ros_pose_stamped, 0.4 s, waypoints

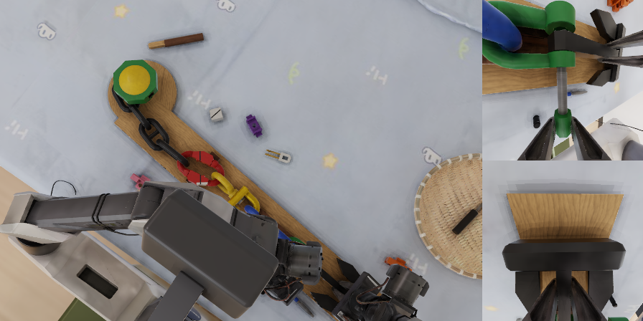R 237 -241 44, 3 44 -90, -100 8 0, 14. L 158 -145 61, -22 -40 -89, -6 -90 43, 20. Camera 167 -38 1190, 15 11 -98, 58 -82 0
right_pose: {position: {x: 0.2374, y: -0.2407, z: 0.0445}, orientation: {x: -0.660, y: 0.716, z: 0.155, w: 0.167}}
right_gripper: {position: 0.0139}
left_pose: {position: {x: 0.1581, y: -0.1448, z: 0.0606}, orientation: {x: 0.970, y: -0.056, z: -0.104, w: 0.214}}
left_gripper: {position: 0.0198}

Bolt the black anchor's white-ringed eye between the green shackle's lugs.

right_pose: {position: {x: 0.2375, y: -0.2407, z: 0.0444}, orientation: {x: -0.660, y: 0.717, z: 0.157, w: 0.163}}
right_gripper: {position: 0.0000}
left_pose: {position: {x: 0.1700, y: -0.1460, z: 0.0603}, orientation: {x: 0.969, y: -0.053, z: -0.109, w: 0.216}}
left_gripper: {position: 0.0000}
